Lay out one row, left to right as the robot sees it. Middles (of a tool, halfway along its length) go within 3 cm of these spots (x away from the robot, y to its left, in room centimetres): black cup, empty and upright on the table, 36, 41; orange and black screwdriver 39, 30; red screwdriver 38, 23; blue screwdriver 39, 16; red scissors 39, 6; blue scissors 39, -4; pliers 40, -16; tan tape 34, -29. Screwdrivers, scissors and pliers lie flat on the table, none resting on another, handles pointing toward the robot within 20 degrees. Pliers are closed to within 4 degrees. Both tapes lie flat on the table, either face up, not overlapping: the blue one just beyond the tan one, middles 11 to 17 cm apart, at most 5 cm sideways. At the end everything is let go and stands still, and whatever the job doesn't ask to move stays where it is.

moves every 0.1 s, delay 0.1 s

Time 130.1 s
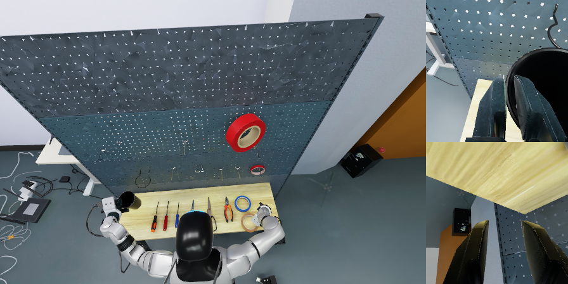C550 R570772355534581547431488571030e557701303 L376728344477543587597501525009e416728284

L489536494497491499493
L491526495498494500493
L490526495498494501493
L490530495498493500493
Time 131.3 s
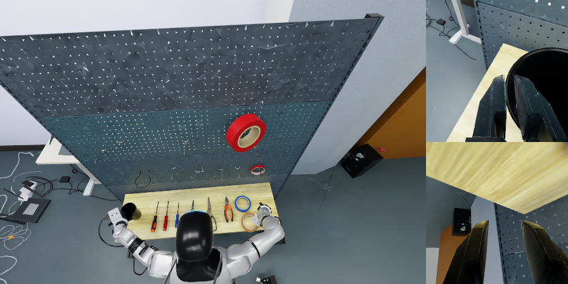C550 R570772355534581547431488571030e557701303 L368760338457552573586500551009e426738283

L500506502501499500493
L500506501
L500507501501499500493
L499506502
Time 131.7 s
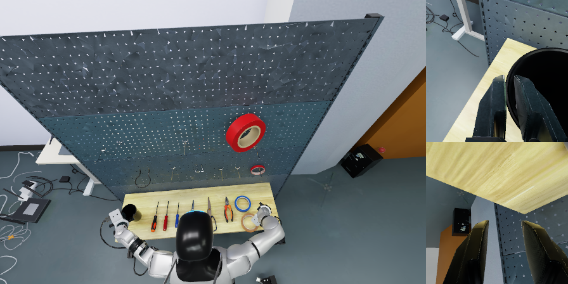C550 R570772355534581547431488571030e557701303 L368764337455553572585500553009e427738283

L499505502501499500493
L499505502
L499502502
hold
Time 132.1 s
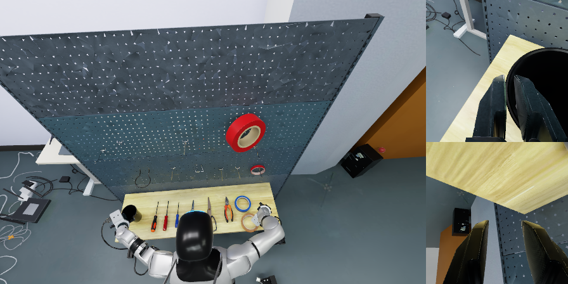C550 R570772355534581547431488571030e557701303 L367767337454554571584500555009e427738284

L500497502
L500496502
L501496503
L501496502
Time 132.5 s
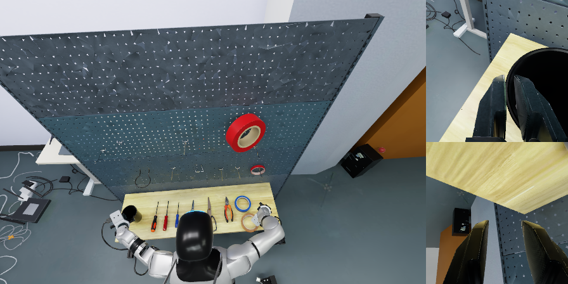C550 R570772355534581547431488571030e557701303 L367768337454554571584500555009e427738284

L501497502
L500498501
hold
hold
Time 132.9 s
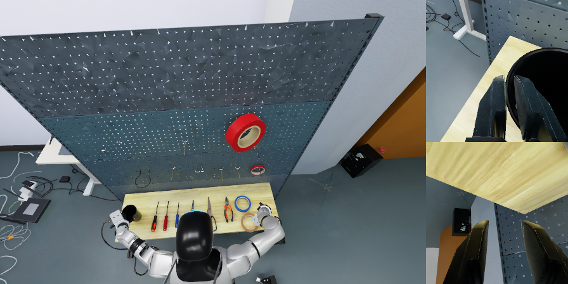C550 R570772355534581547431488571030e557701303 L367767337454553571584500554009e427738284

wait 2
L501505499497499501493
L501509499494499502493
L501511498493499502493
L501512498493500501493
L501511498494500501493
L501508499496500501493
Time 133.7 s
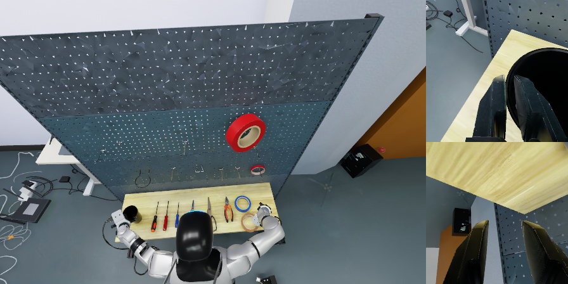C550 R570772355534581547431488571030e557701303 L368770337453556568584504554009e427738284

L500506500
L500507500
L500509500
L500506500
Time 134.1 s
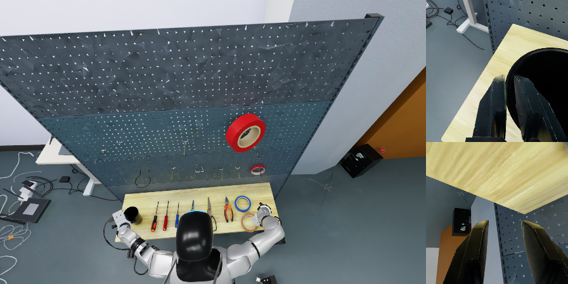C550 R570772355534581547431488571030e557701303 L368772337453557567584506554009e427738284

L500504500
L501504499
L501504499
L501504499
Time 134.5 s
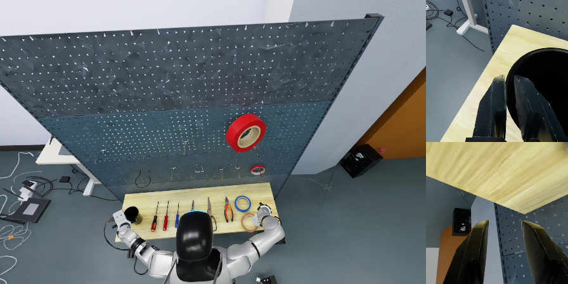C550 R570772355534581547431488571030e557701303 L367772337453556568584507553009e427738284

L501504499
L501504499
L501504499
L501503499
L501503498
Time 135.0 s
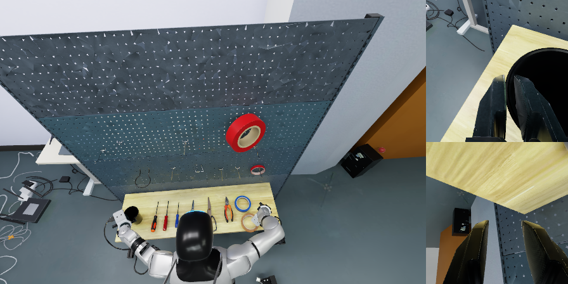C550 R570772355534581547431488571030e557701303 L367772337452556568584507553009e427738284

L501503498
L501503498
L501503499
L501503499499499500517
L501503499499499500517
L501501500500500499512
L497493502
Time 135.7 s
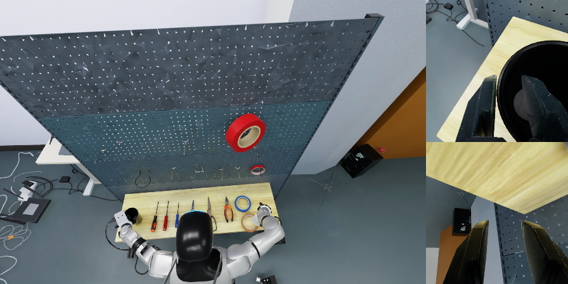C550 R570772355534581547431488571031e557701303 L369775336453559566584507554024e428738284

L497493502
L498494502
L501491499
L504488495
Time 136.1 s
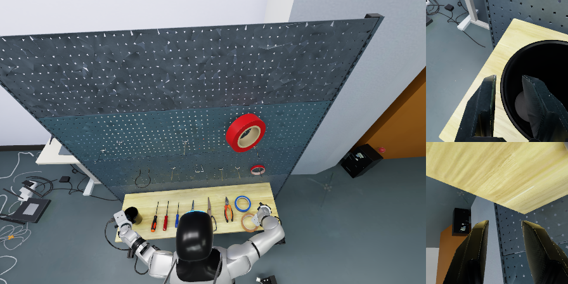C550 R570772355534581547431488571031e557701303 L368774336452558566584507554024e428738284

L508489492
L509489491
L508487491
L509487491
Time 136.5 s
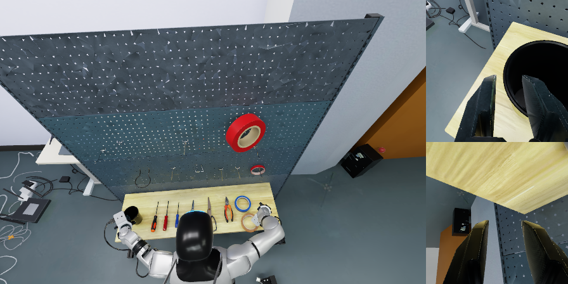C550 R570772355534581547431488571031e557701303 L370769334452557566584508554024e430740281

L510479488
L511471484
L498465483
L485463483
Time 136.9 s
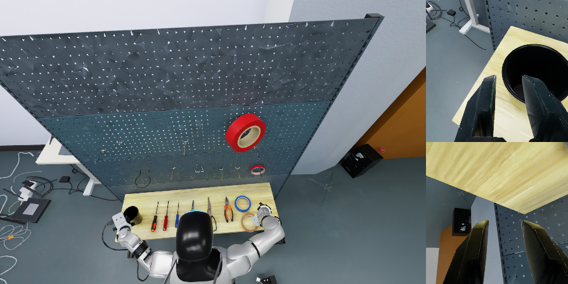C550 R570772355534581547431488571031e557701303 L373761330452557567584507554024e430741278

L482475486
L490492489
L495501493
L493500493
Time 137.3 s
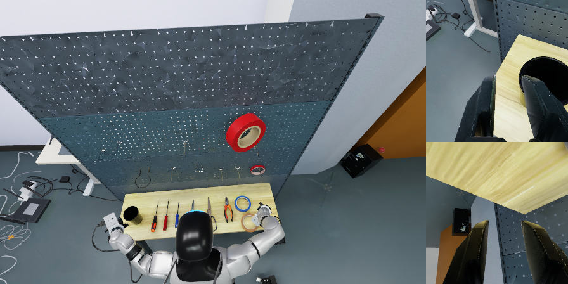C550 R570772355534581547431488571031e557701303 L368753326452557567584508554024e425738277

L493500493
L494499494
L497500496
L499501497
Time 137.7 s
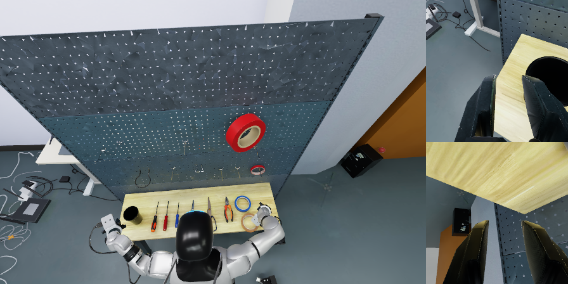C550 R570772355534581547431488571031e557701303 L366752325452557566584508554024e423737276

L499501498
L499501498
L499501498
L499501498
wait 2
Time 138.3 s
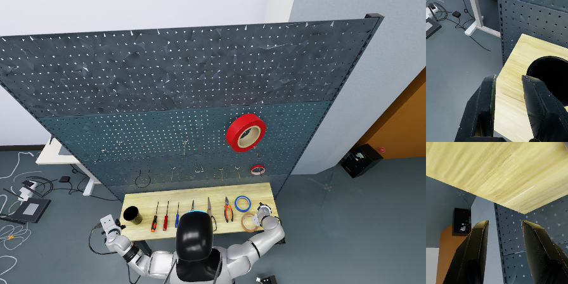C550 R570772355534581547431488571031e557701303 L366752324452557566584507554024e423737276

hold
hold
hold
hold
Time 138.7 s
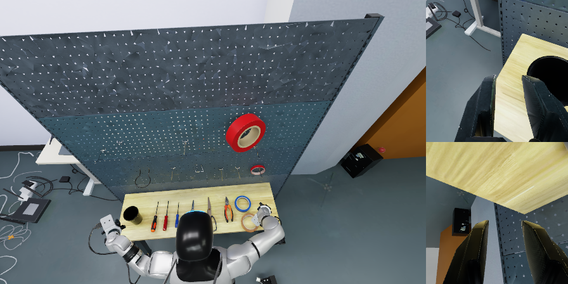C550 R570772355534581547431488571031e557701303 L366752324452557566584507554024e423737276

hold
hold
hold
hold
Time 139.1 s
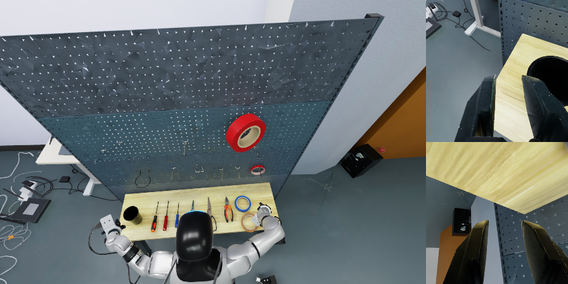C550 R570772355534581547431488571031e557701303 L366752324452557566584507555024e423737276

hold
hold
hold
hold
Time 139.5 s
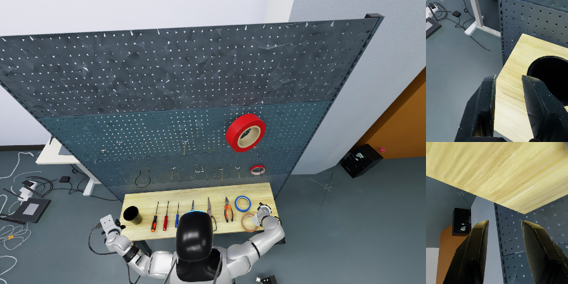C550 R570772355534581547431488571031e557701303 L366752324452557566584507555024e423737276

done
